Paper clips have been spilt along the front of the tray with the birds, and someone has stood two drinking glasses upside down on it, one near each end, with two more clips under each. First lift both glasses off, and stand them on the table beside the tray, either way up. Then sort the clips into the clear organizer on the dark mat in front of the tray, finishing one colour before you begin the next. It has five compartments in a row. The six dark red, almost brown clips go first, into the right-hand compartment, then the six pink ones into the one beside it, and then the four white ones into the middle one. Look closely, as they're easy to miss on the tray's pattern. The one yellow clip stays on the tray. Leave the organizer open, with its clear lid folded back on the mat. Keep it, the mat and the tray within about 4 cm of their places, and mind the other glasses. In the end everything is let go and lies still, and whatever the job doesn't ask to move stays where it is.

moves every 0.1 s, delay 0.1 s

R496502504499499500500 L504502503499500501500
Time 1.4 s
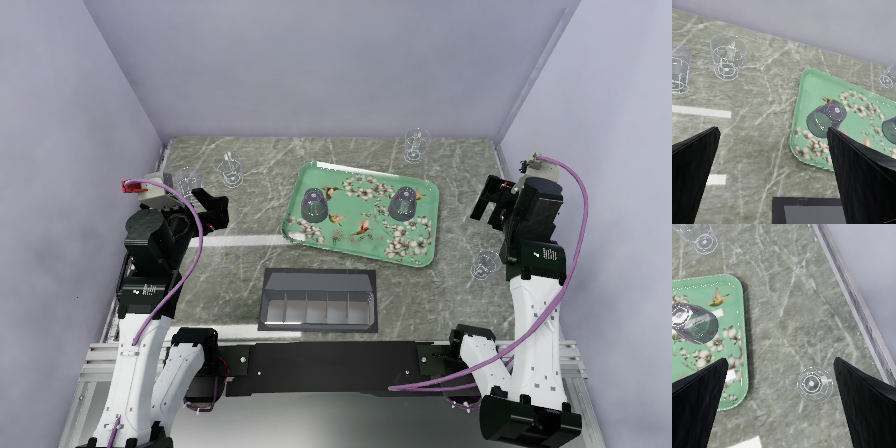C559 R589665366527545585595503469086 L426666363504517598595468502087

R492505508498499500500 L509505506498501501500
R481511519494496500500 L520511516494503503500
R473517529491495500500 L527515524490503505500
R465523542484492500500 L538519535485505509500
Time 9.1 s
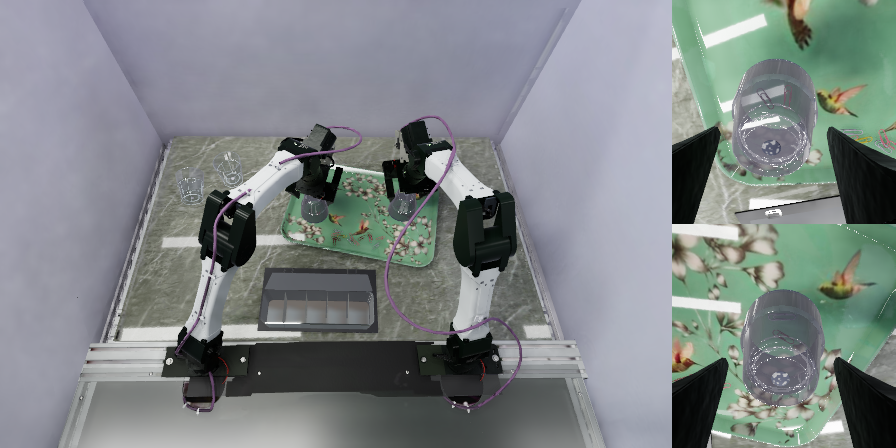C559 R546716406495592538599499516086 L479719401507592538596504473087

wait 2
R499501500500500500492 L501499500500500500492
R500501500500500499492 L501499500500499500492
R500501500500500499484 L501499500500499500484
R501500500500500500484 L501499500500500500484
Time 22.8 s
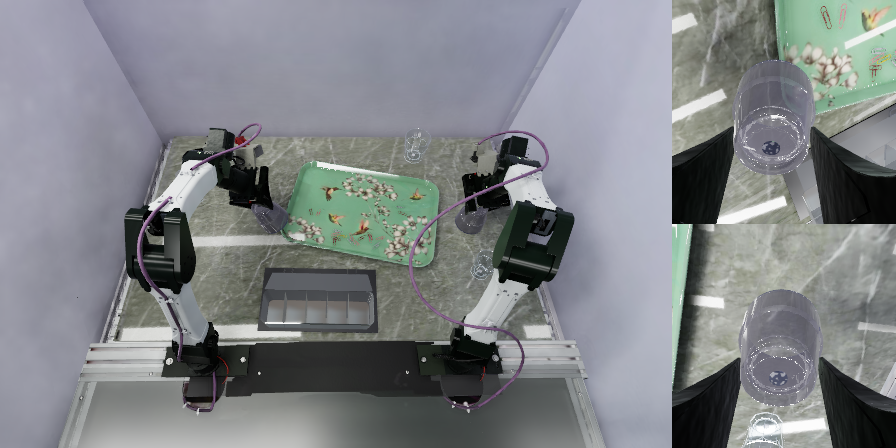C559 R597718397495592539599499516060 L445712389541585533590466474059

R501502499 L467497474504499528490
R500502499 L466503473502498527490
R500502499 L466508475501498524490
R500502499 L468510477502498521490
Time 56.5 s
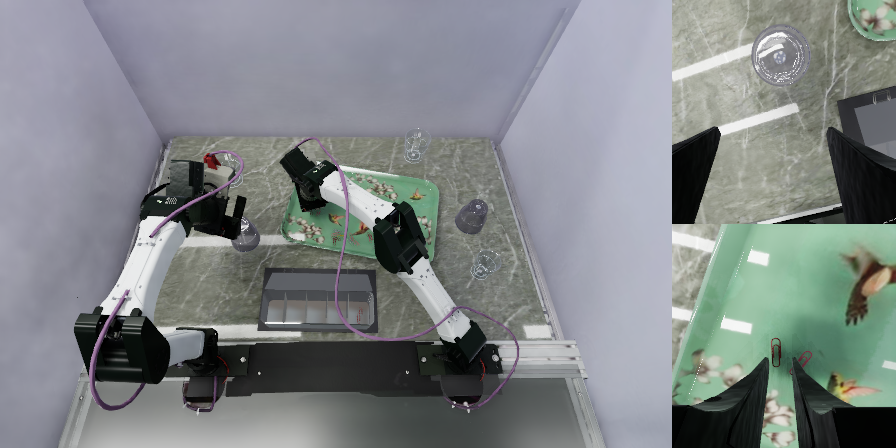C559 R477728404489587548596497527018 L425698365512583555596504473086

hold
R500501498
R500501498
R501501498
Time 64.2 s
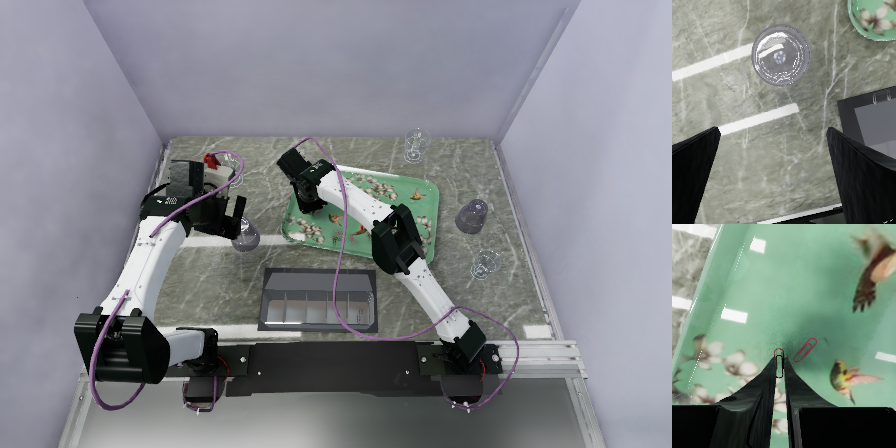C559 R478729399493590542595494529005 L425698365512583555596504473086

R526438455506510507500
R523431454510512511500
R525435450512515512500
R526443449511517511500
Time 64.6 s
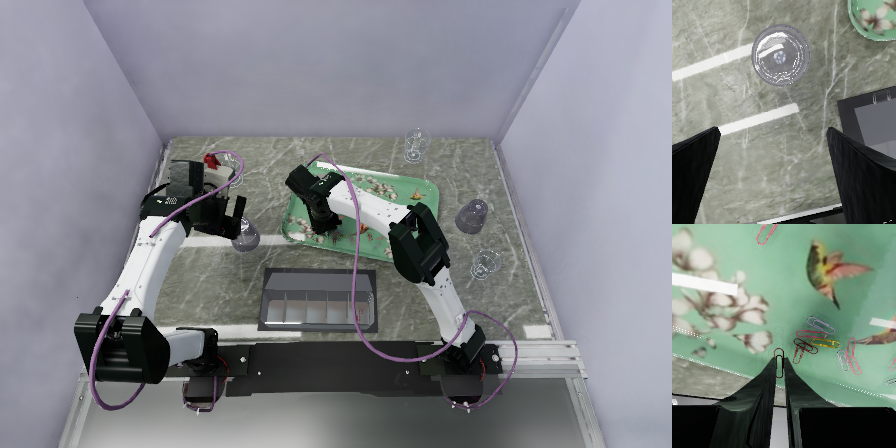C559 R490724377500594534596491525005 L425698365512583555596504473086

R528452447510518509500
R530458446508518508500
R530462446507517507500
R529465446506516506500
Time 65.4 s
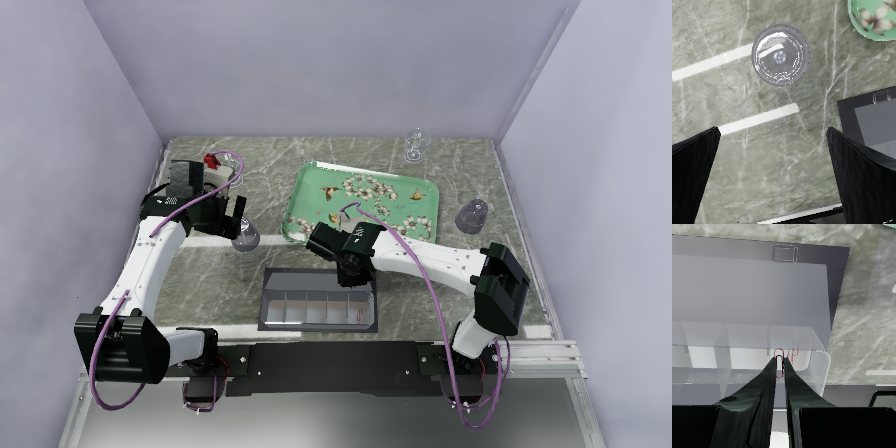C559 R508711335503594534600494507005 L425698365512583555596504473086

R512496481507509504500
R508503490507508504500
R504513501507507505500
R497519509507506507500
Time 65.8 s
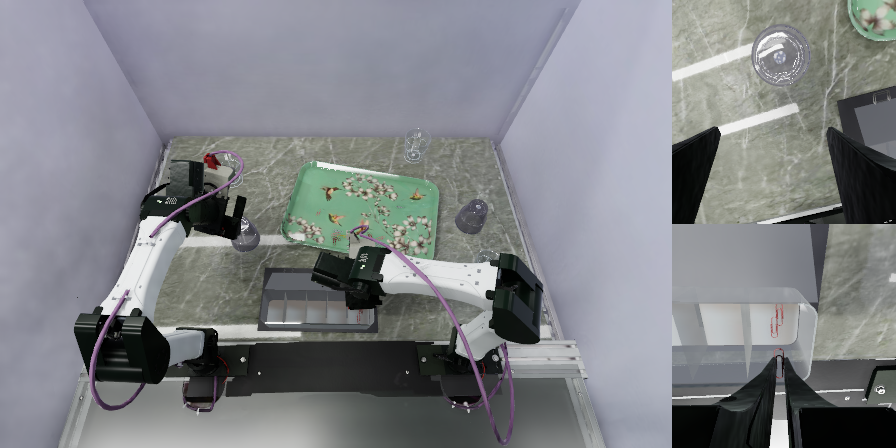C559 R513715324508594533600491503005 L425698365512583555596504473086

R491518513508504508500
R486515516509503510500
R483507517509503509500
R485503516508503508500
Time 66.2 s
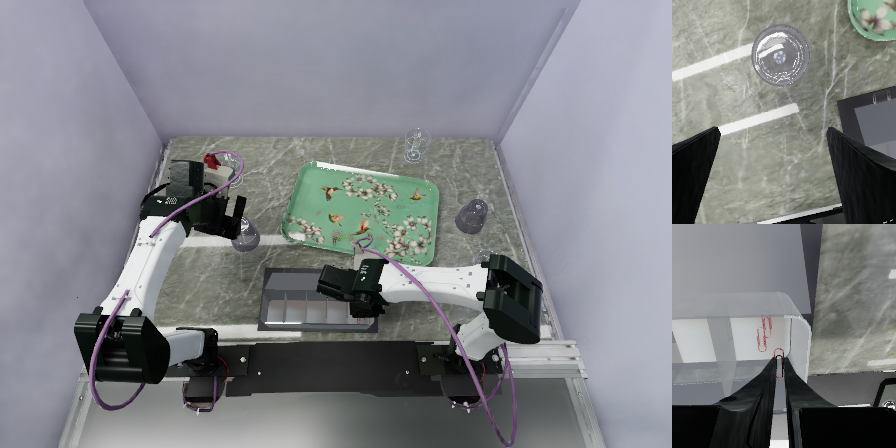C559 R516724323508594533600491501005 L425698365512583555596504473086

R485496516507503507500
R488492515507502507500
R490491514507502506500
R491490514507502505500
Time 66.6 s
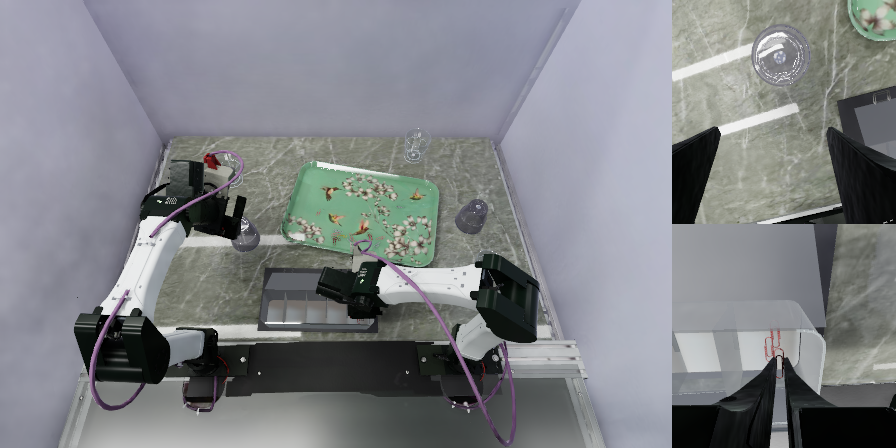C559 R514727323506594534600493501005 L425698365512583555596504473086

R492490513507502505500
R492489513507502505500
R492489512506502505500
R493490510504502504500
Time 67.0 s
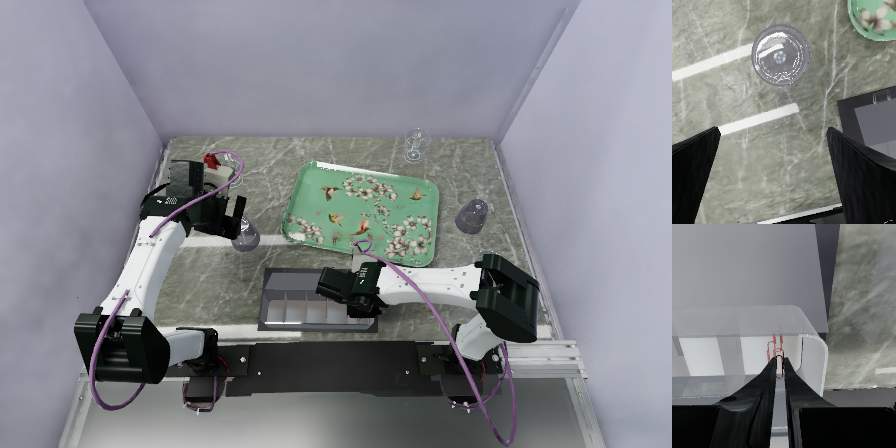C559 R513727325506593536600494500005 L425698365512583555596504473086

R494491507503502504500
R495492505502501503500
R495493503501501503500
R496495502
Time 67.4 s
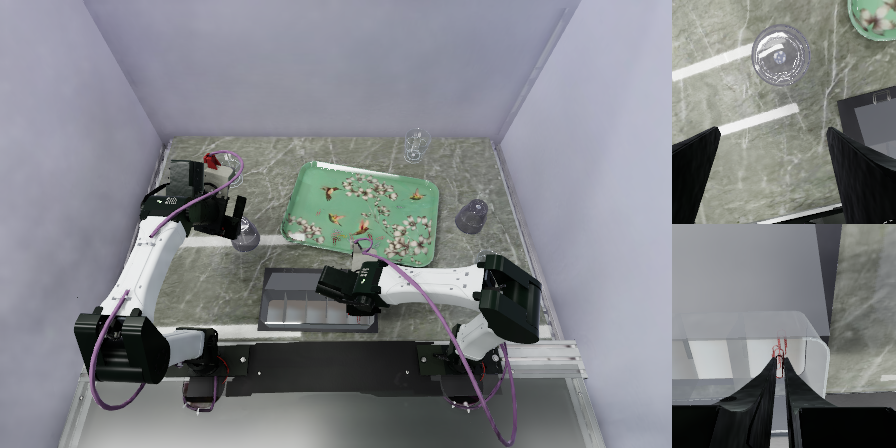C559 R512725326504592539600496499005 L425698365512583555596504473086

R498498501
R500501500
R501502499
R501502499
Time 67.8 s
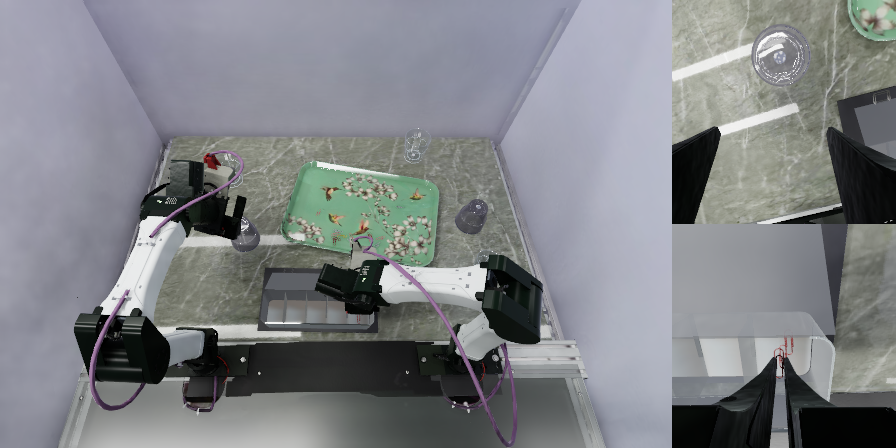C559 R511724327502592540600498499005 L425698365512583555596504473086

R501502499
R501502499
R501502498
R501502498
R501502498
R501502498
R501501498
R501501498
R501501499
R501501499499500499514
R501500499499500499514
R501495499499499499512
R501491499
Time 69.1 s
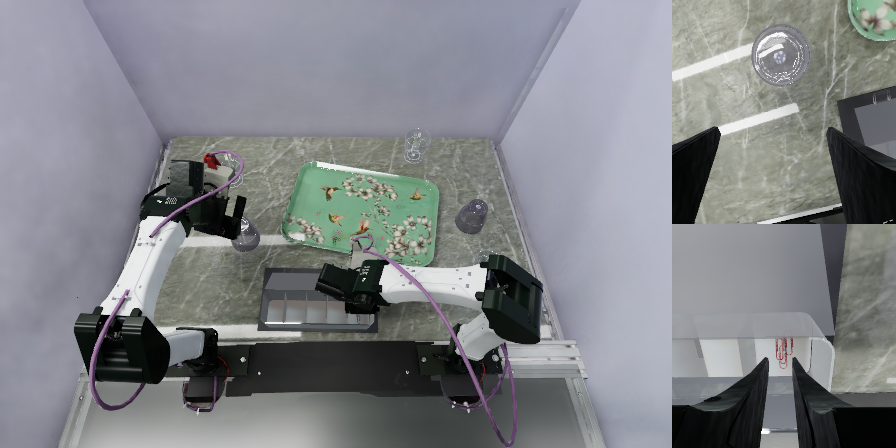C559 R511724327502592540600498499018 L425698365512583555596504473086

R500477499
R500466500
R499462505
R501464509500500500500
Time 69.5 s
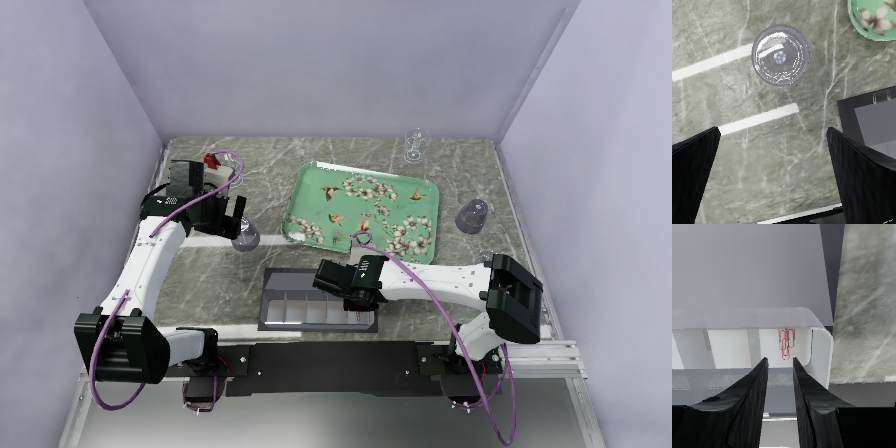C559 R510718327503592540600498499019 L425698365512583555596504473086

R500475520
R499485529499500498500
R493499545499500498500
R487511556498500497500
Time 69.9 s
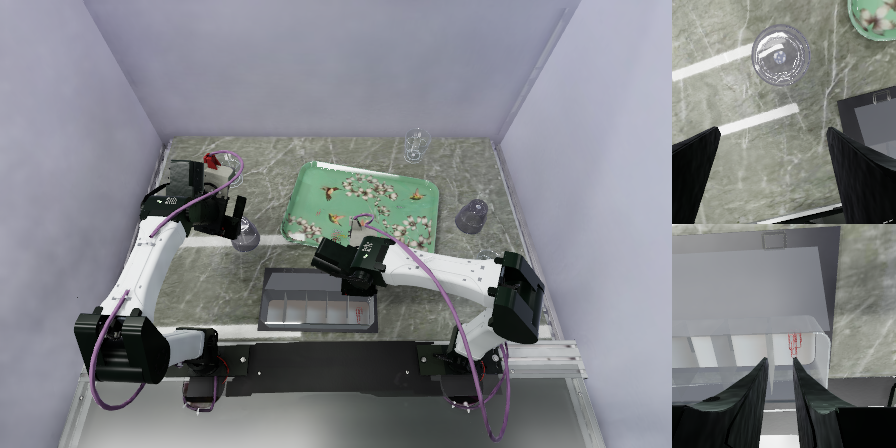C559 R509710335503591540600500495019 L425698365512583555596504473086

R482519564499499498500
R476518568500499500500
R474514566501498503500
R473511563502498503500
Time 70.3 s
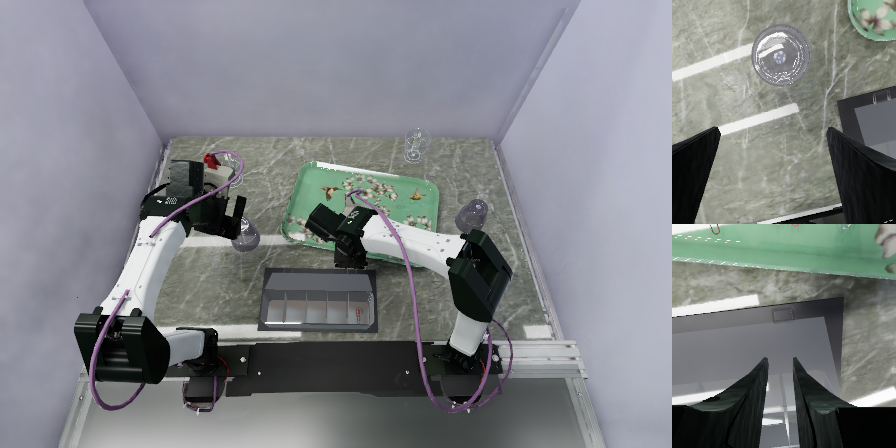C559 R506716354509592537599494489019 L425698365512583555596504473086

R476511555502497503500
R479512549501497502500
R483515539501497502500
R486516534501497502500
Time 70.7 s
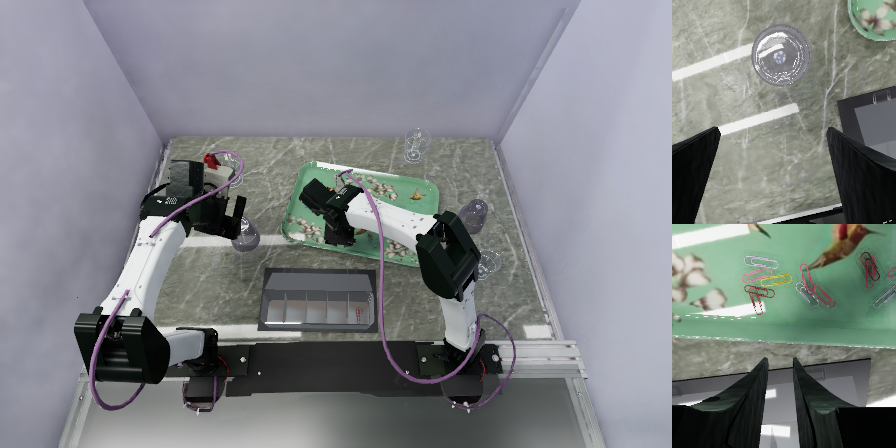C559 R500721371509592538599496487019 L425698365512583555596504473086

R490518522501497502500
R491518514501497502500
R492514508501497502500
R493511505501497502500
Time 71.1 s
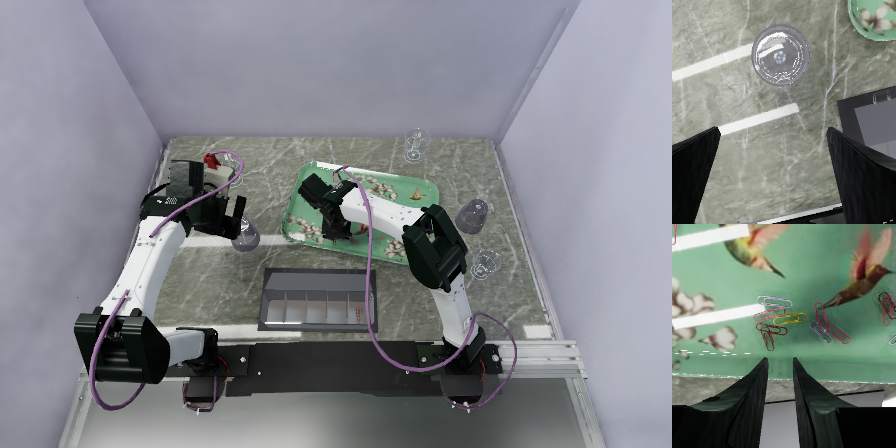C559 R498726377509592537599496488019 L425698365512583555596504473086

R495509503501497502500
R497508502
R498508501
R499507500
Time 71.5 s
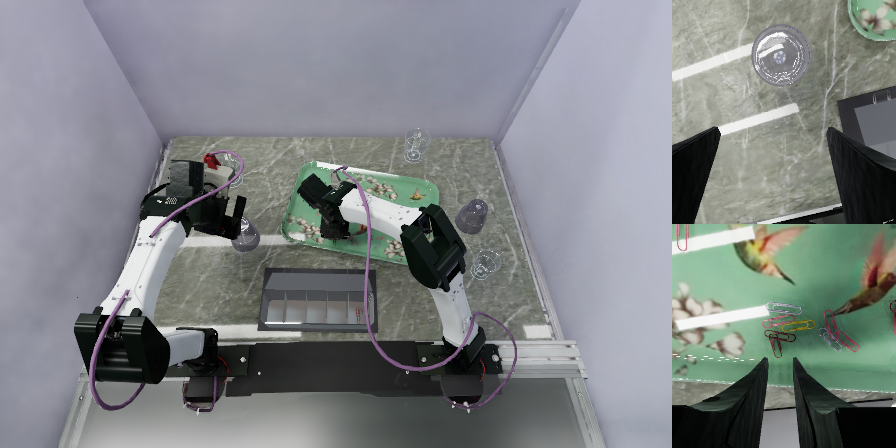C559 R497727378507592539599498488019 L425698365512583555596504473086

R499506500
R499506500
R500505500
R500504500
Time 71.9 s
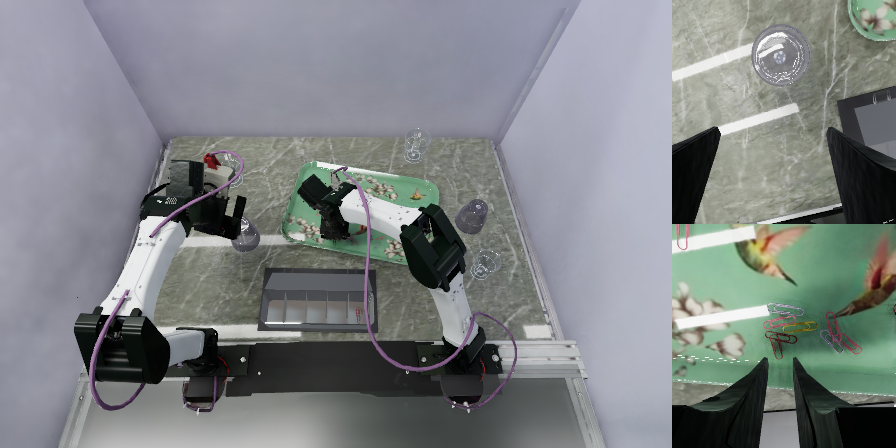C559 R496728378506592539599498490019 L425698365512583555596504473086

R500503500
hold
hold
hold
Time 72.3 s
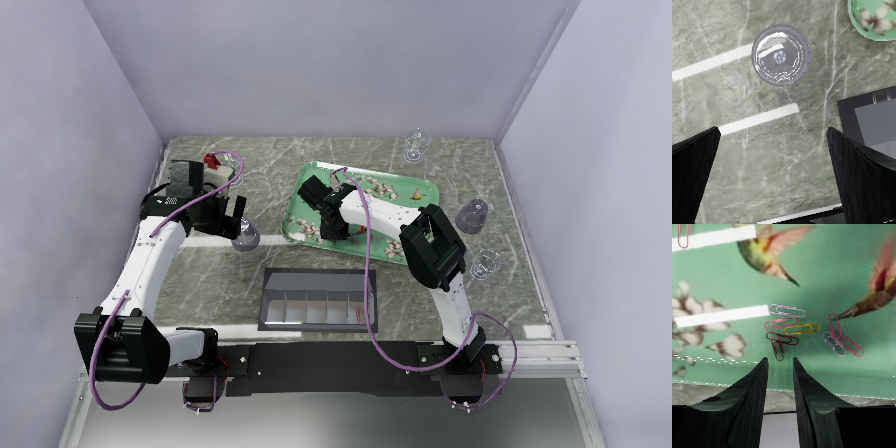C559 R496728378505592539600498491019 L425698365512583555596504473086

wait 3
R500502500
R499505500500499499500
R499505500
R499507500
R499507500
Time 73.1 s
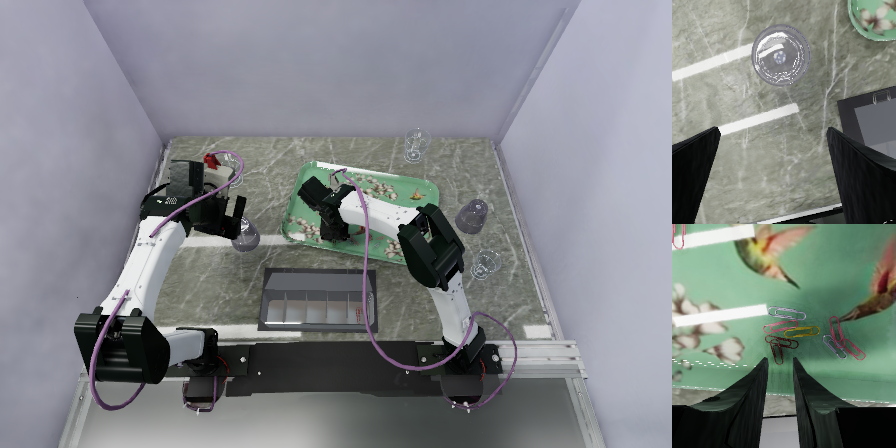C559 R496730378506592538600497491019 L425698365512583555596504473086

R499505500
R498504501
R498504501
R498503501
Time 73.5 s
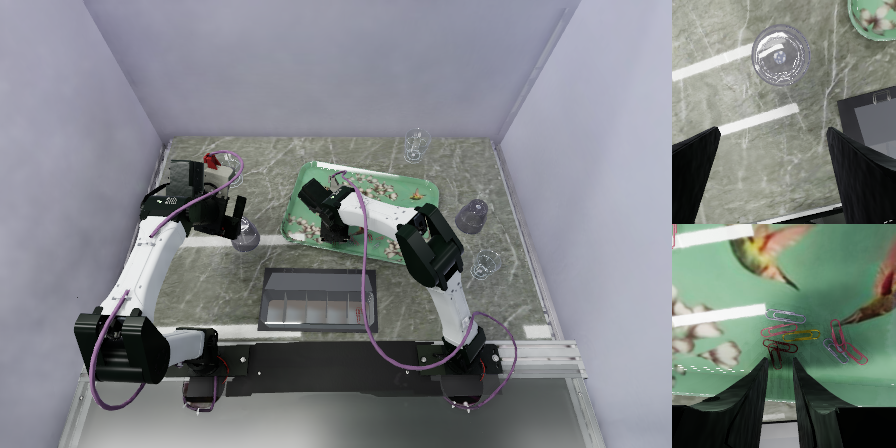C559 R496731378506592538600497491019 L425698365512583555596504473086

R498502501
R499502500
R499503500
R500502500
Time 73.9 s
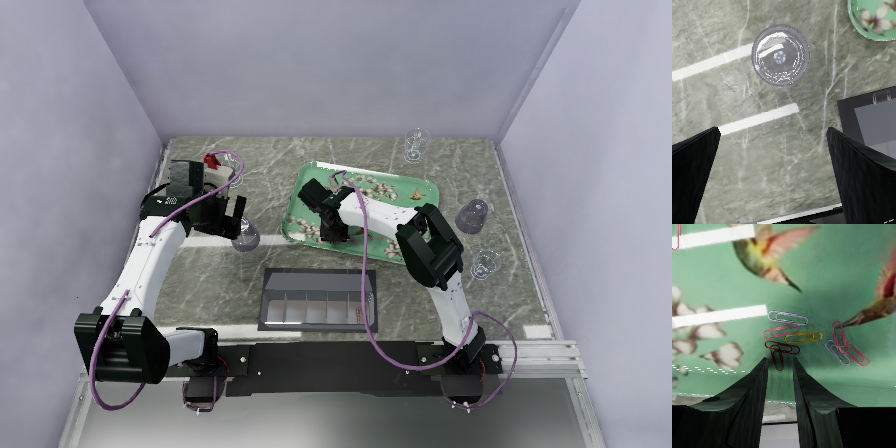C559 R496731378506592539600498491019 L425698365512583555596504473086

R500502500
R501502500
R501502500
R501502500
R501502500500500500487
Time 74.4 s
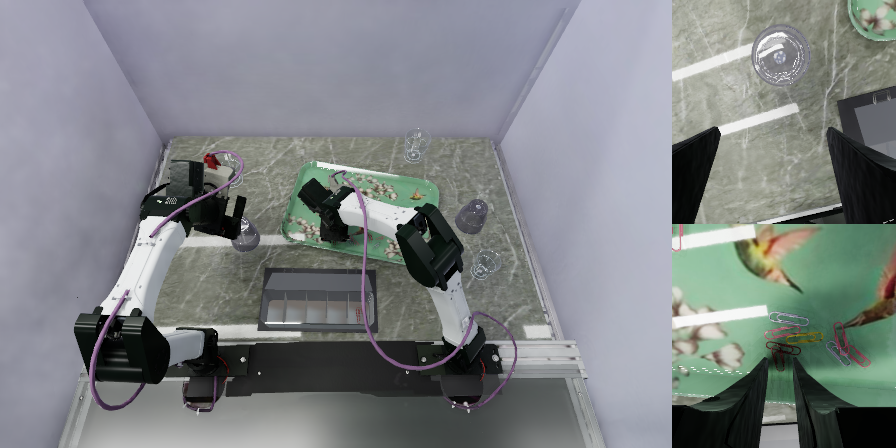C559 R496731379505592539600498491019 L425698365512583555596504473086

R501502500500501500487
R502502499499501499491
R500502498
R500502498
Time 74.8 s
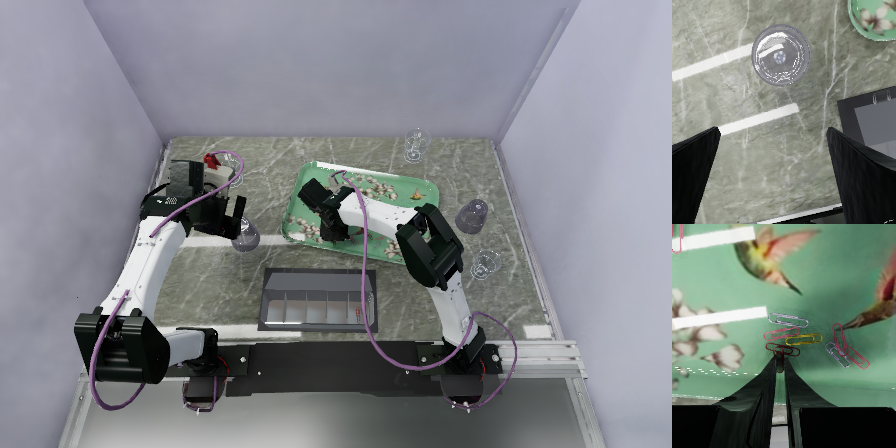C559 R496731379506592539600498491005 L425698365512583555596504473086

R500502499
R501500499499500500506
R501498499
R501493494
R500489489
R501482487
R502475486
R502470485
R501465486
R499463489
R496462493502500503500
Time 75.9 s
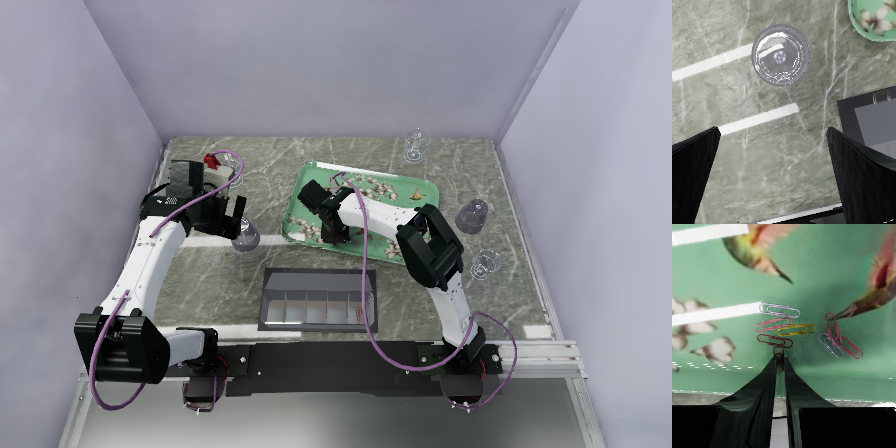C559 R498731376508593537599495491005 L425698365512583555596504473086

R494463495503500503500
R493464496503500504500
R492465498504499504500
R492467499504499505500
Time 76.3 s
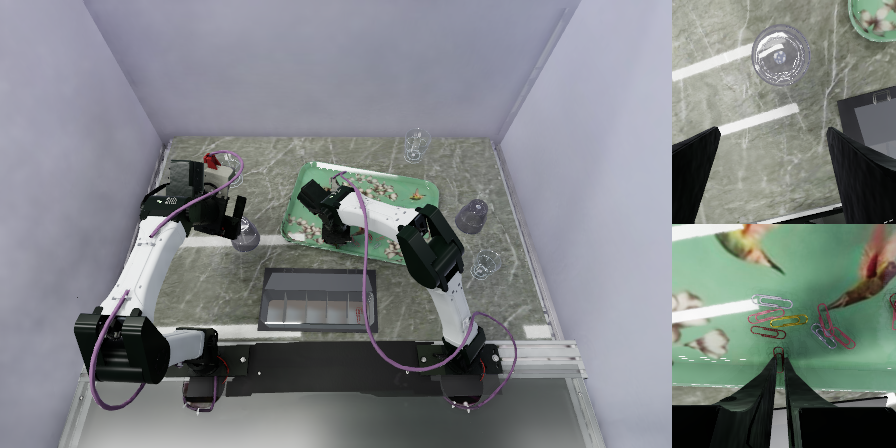C559 R498730375510593535599493490005 L425698365512583555596504473086

R492467499504499505500
R492467499504499505500
R492469500504500505500
R493476502504500504500
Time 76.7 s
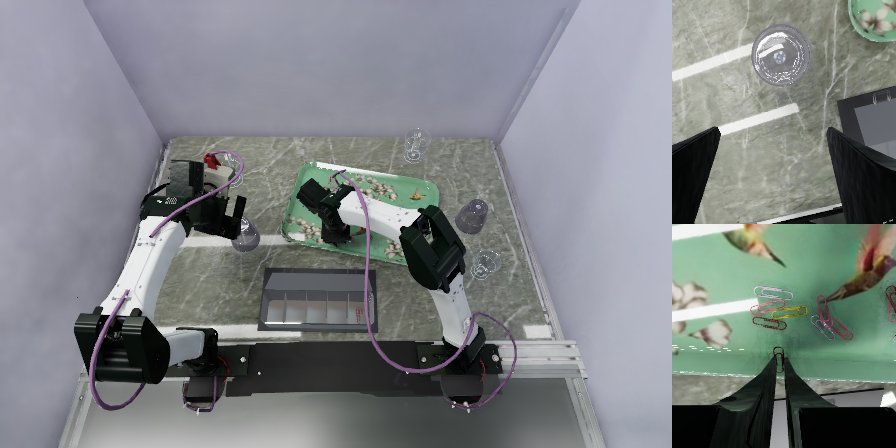C559 R498726374509593536599494491005 L425698365512583555596504473086

R498489502
hold
R503508499
R502507499
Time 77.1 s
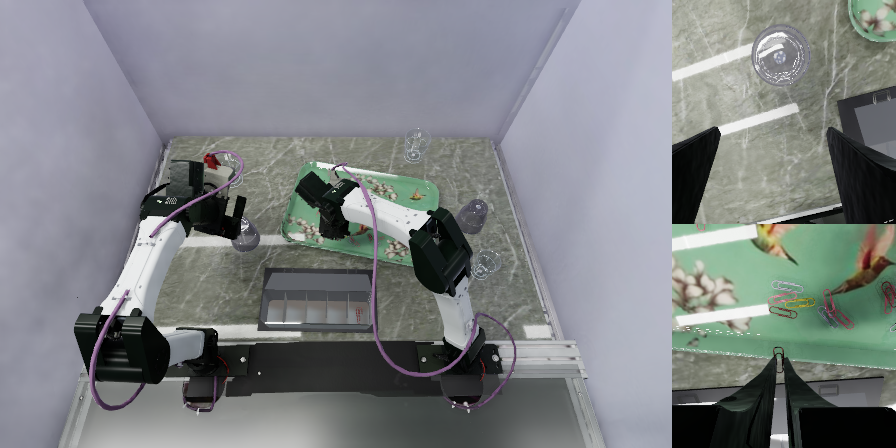C559 R496720375505592539600498491005 L425698365512583555596504473086

R502507500
R502507500
R502507500
R502507500
R502507500
R502507500
R502506500
R501506500
R500503501
hold
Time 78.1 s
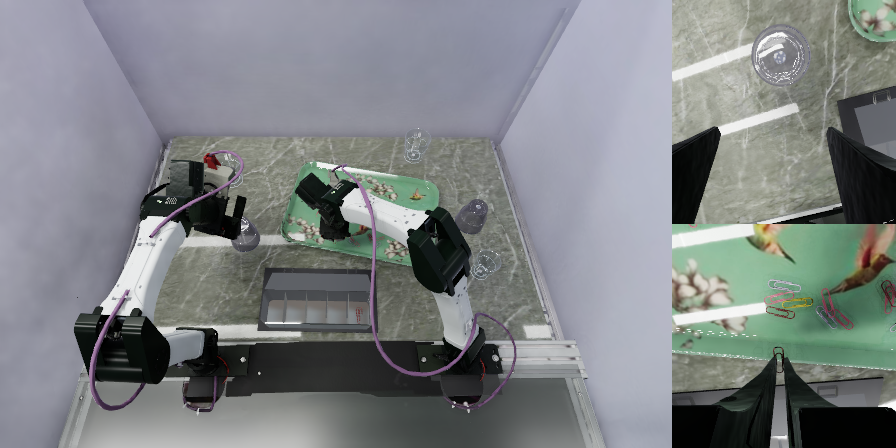C559 R496722374506592538600497491005 L425698365512583555596504473086

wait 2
R500498501
R502497495
R503495489
R509489471
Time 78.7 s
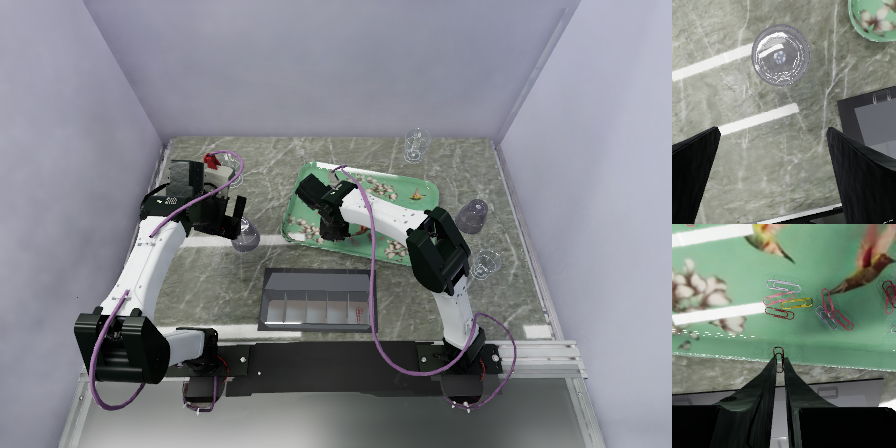C559 R497723374507592538600496491005 L425698365512583555596504473086

R511477457502499502500
R514463440503497504500
R514454432505496506500
R517456431504496505500
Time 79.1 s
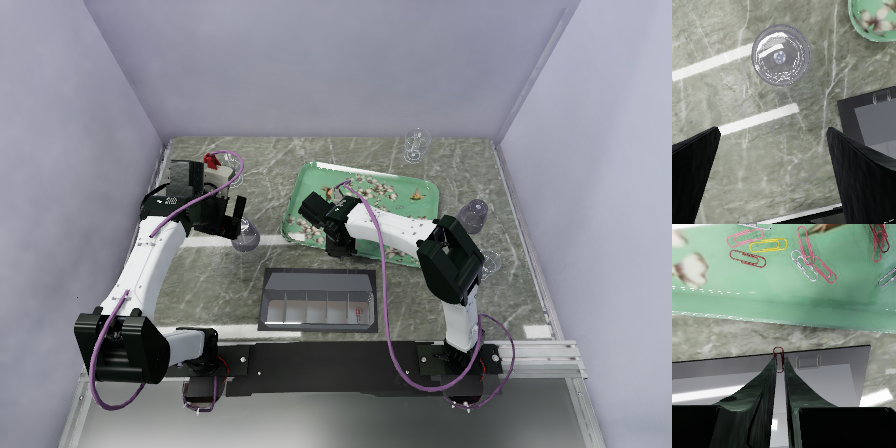C559 R501722360508593536600494494005 L425698365512583555596504473086

R521464432502497502500
R522473440
R524480445
R523487453500502498500
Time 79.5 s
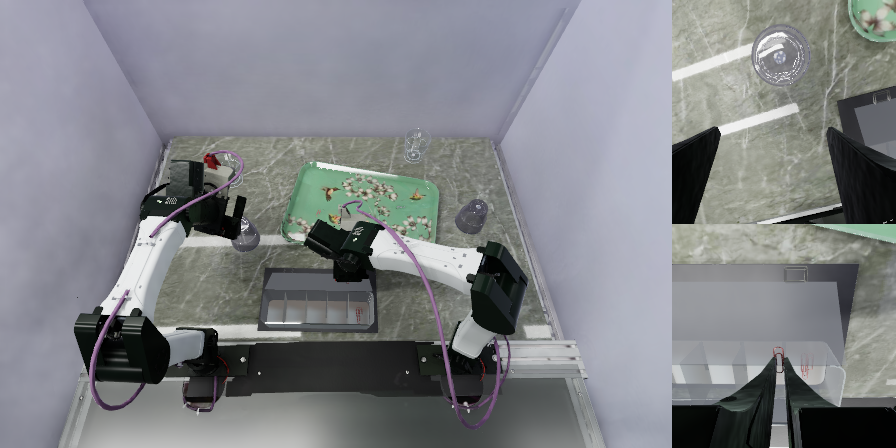C559 R505711339501592539600499500005 L425698365512583555596504473086

R523492459500503498500
R520502470500503498500
R516510478501503498500
R512522488501503499500
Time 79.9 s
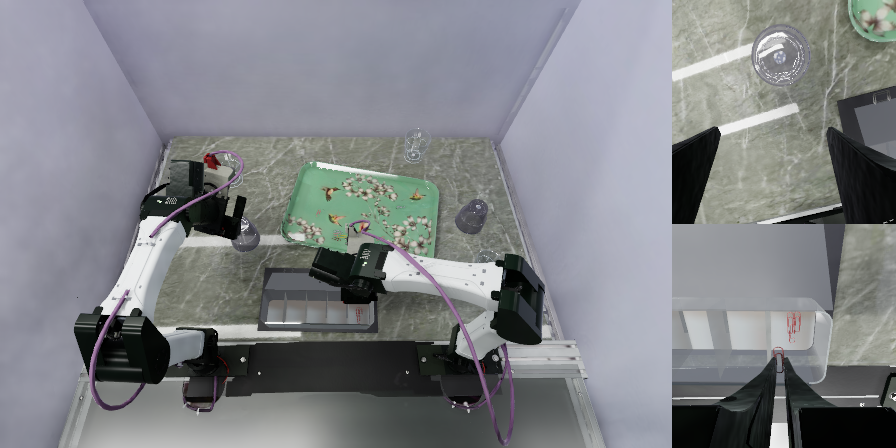C559 R509710327502592538600498501005 L425698365512583555596504473086

R507530494
R501528500502502502500
R496524502502501504500
R493516503502501504500
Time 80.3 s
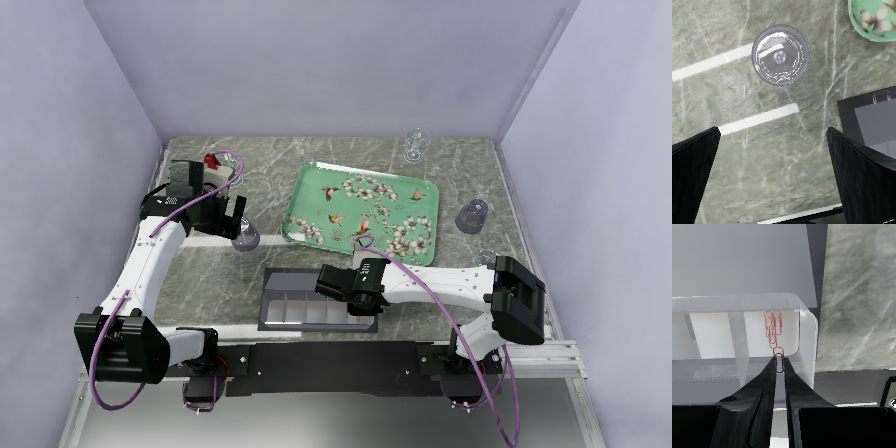C559 R513720324506593537600494499005 L425698365512583555596504473086

R494513503502500503500
R496507502
R497503502
hold
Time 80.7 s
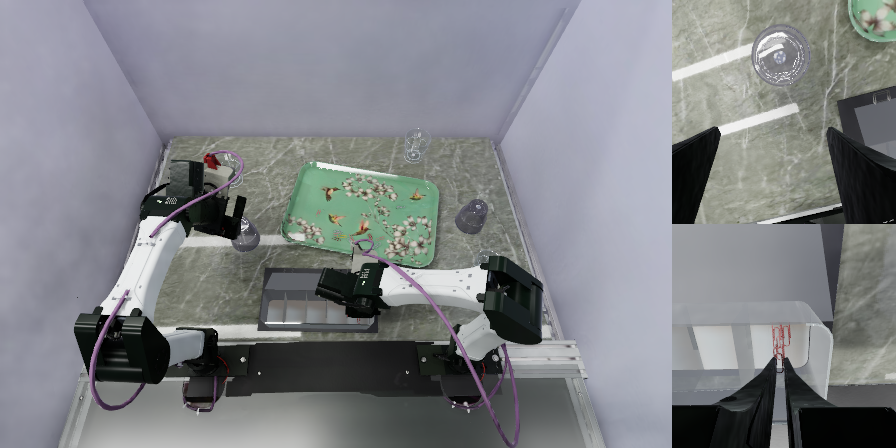C559 R512724324503592538600497498005 L425698365512583555596504473086

hold
hold
R502500500
R503500500
R502500500
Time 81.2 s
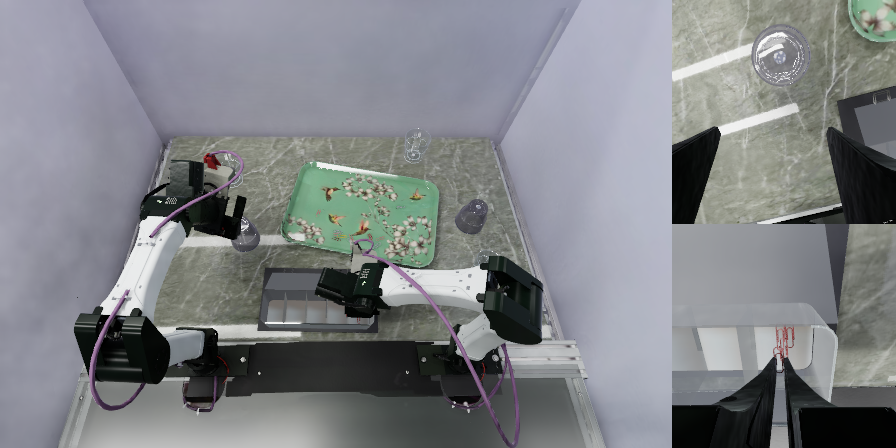C559 R511724325502592539600498498005 L425698365512583555596504473086

R502500499
hold
R502500499
R502500499
R502500499
hold
R501499499500500499514
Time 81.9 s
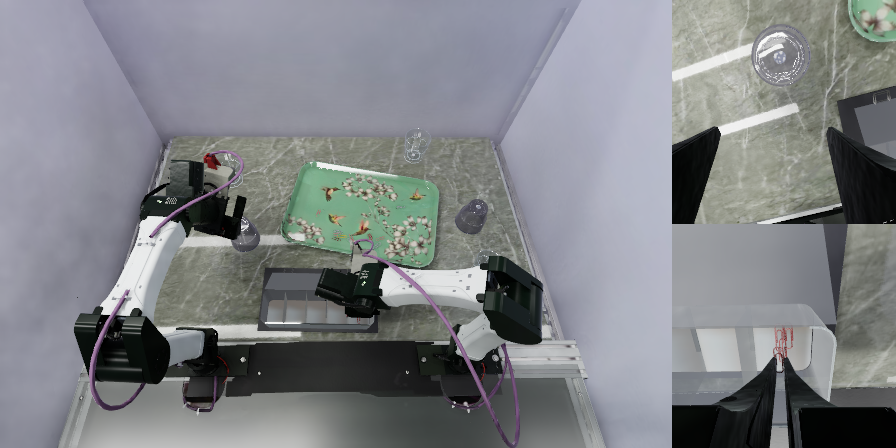C559 R511724325502592539600498499005 L425698365512583555596504473086

R501499499500500499515
R500494500500500500512
R500489500
R499475501
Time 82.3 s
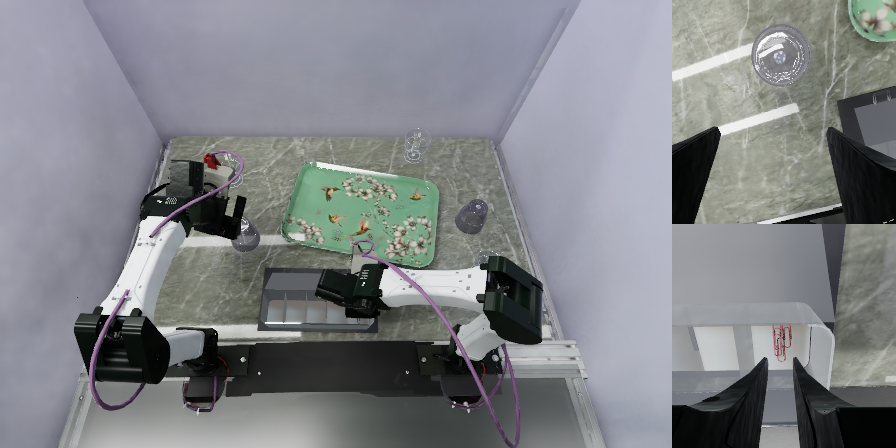C559 R512724324503592539600497499019 L425698365512583555596504473086

R497462502
R494455509501499503500
R496456514501498504500
R503468525500495502500
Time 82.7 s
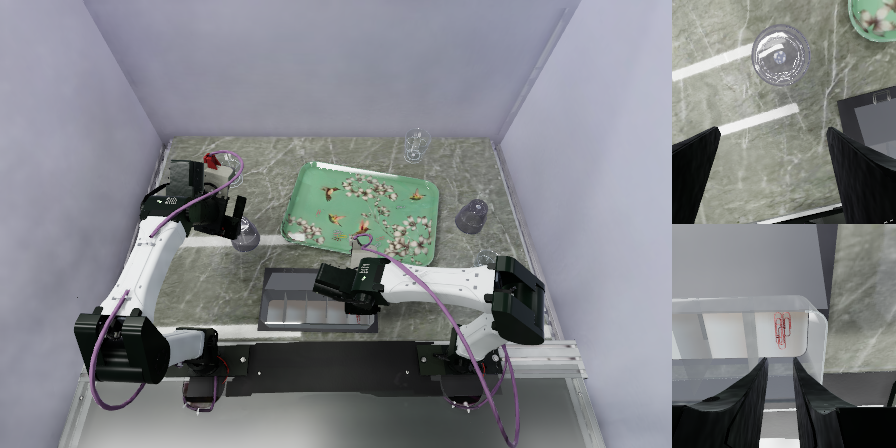C559 R511717325503592539600497499019 L425698365512583555596504473086

R507479534500492500500
R507490549499485501500
R503497557499477502500
R498502567499470504500
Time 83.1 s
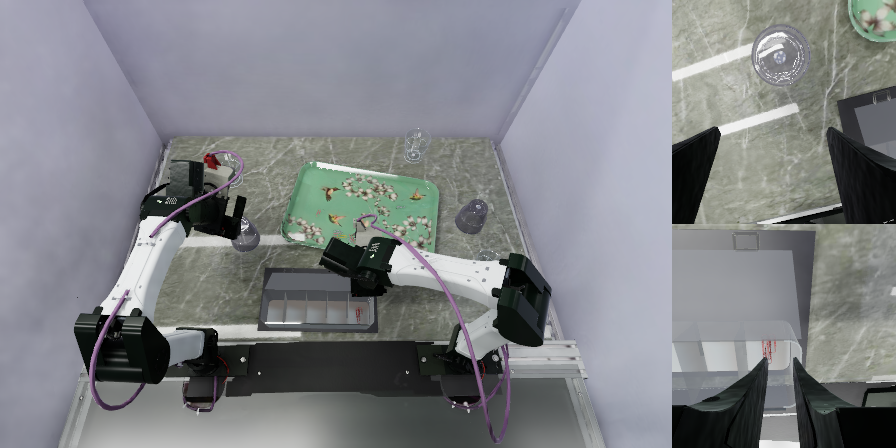C559 R516713335505592539600493503019 L425698365512583555596504473086

R493507572499464505500
R489510572500460506500
R486508573501459507500
R483502571503461509500
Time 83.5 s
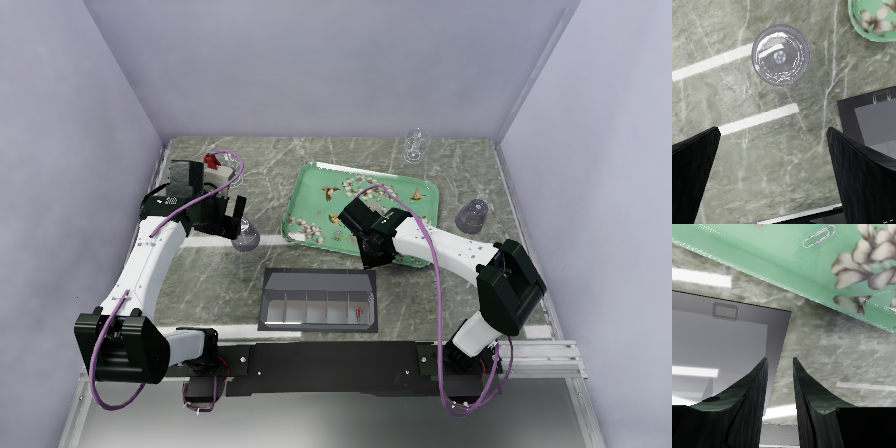C559 R521718354499594534596491526019 L425698365512583555596504473086

R482499569504464510500
R483499563504469510500
R486501558504473509500
R487504549504478509500
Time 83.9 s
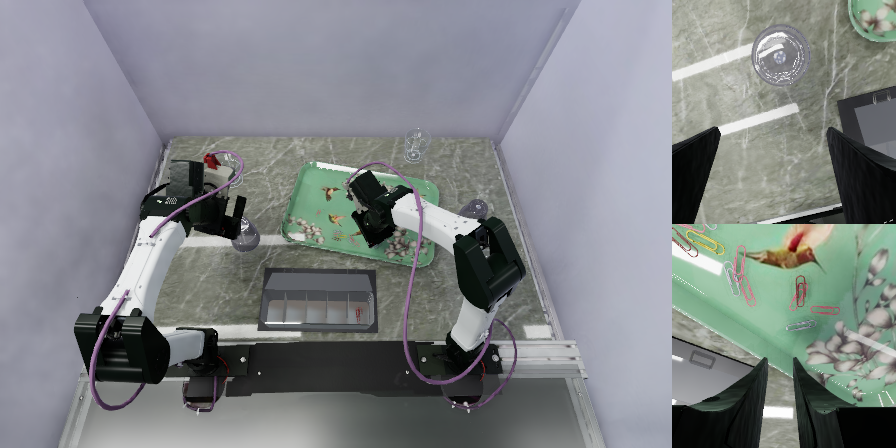C559 R521722371489595530586494550019 L425698365512583555596504473086

R487506543504482509500
R487508531505487508500
R485508524505490508500
R485504519506493509500
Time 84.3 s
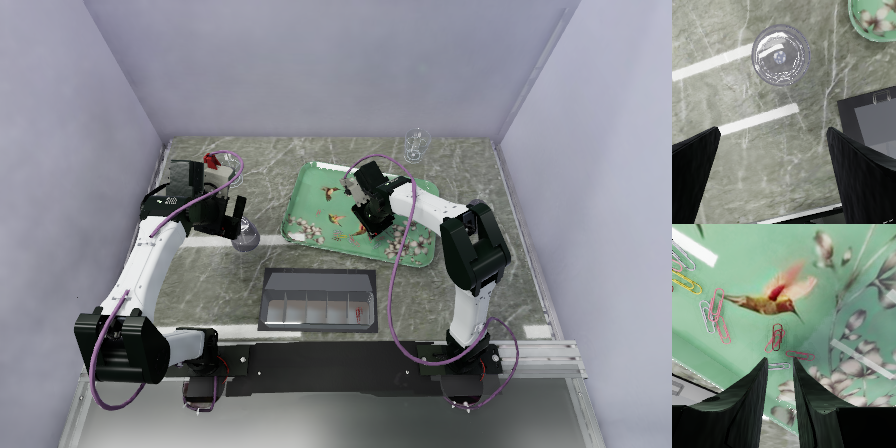C559 R521728379485595527579495561019 L425698365512583555596504473086

R487502516505495509500
R488501513504496508500
R489500510503496507500
R490500509502497506500
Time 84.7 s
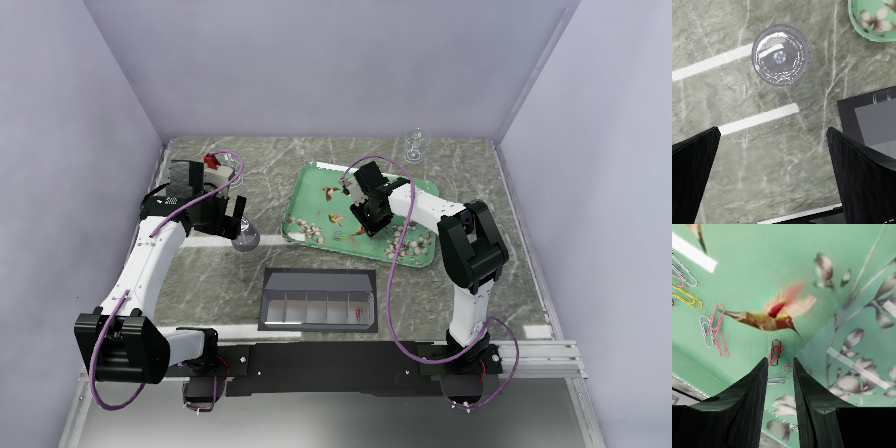C559 R520729381482594530578495563019 L425698365512583555596504473086

R491499508502497506500
R492499508502497506500
R492499508502497506500
R492499507502498506500
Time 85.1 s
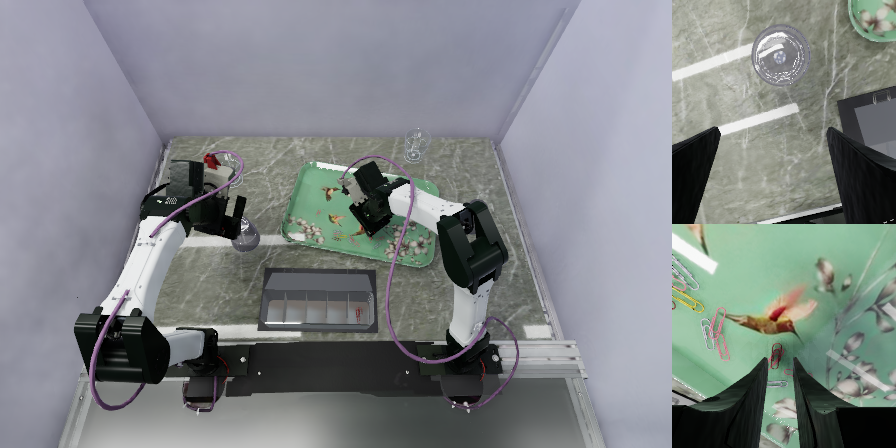C559 R519729382480593530577496564019 L425698365512583555596504473086

R495499505501498504500
R498500503
hold
hold
